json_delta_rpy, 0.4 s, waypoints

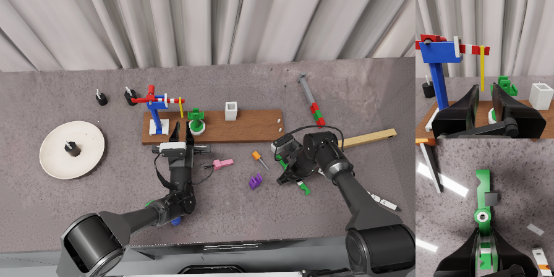R 295 -257 14, 3 0 -100, 52 -85 1, 13. L 412 70 119, 100 -2 -1, -2 -100 -1, 18. Camera 2 9 852, 45 -1 -89, -3 -100 0

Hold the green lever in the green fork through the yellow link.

{"right": {"position": {"x": 0.7, "y": 0.3, "z": 22.7}, "rotation": {"roll": 0.6, "pitch": -3.3, "yaw": 0.1}, "grip": 0.00}, "left": {"position": {"x": -0.2, "y": 2.7, "z": 4.0}, "rotation": {"roll": -0.2, "pitch": -0.9, "yaw": 0.7}, "grip": 0.19}}
